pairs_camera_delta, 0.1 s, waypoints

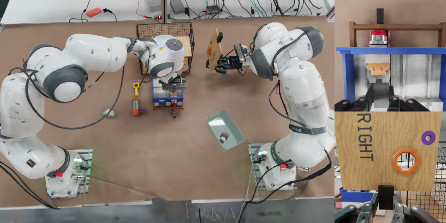R 235 -264 1118, -100 6 -2, -7 -91 40, 26. L 29 -132 1121, 0 41 91, -100 5 -2, 24. Camera 1055, -1 -40 -91

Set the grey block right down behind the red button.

R: position x=+0 y=+0 z=+0 rotation rx=-0.2 ry=+0.3 rz=+0.0 grip=-26 | L: position x=+5 y=+0 z=+0 rotation rx=-0.1 ry=+0.2 rz=-0.1 grip=-24
